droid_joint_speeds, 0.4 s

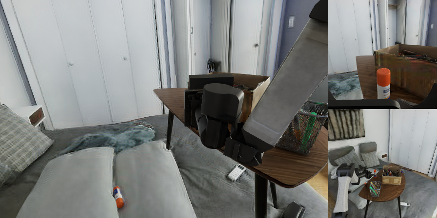R joints 38 137 69 74 59 -3, 503 203 63, 93 -36 5, -36 -93 -2, 53. Camera 32 465 304, 88 -28 -39, -32 -94 -6

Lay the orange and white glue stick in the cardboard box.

[-0.08, 0.06, 0.12, -0.06, -0.09, 0.01, 0.28]
